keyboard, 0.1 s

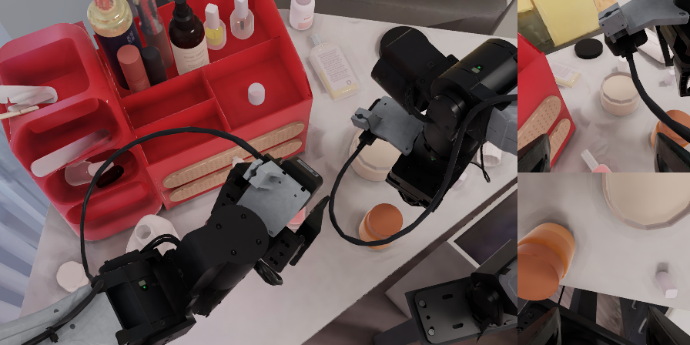R 209 718 254, 4 100 -2, 61 0 79, 57. L 44 651 225, 58 41 71, 76 4 -65, 68. Camera 829, 0 94 35, 100 0 0

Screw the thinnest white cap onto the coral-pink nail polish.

R> d6 f2 w3 q2 x6 L> d2 f2 k1 q1 x3
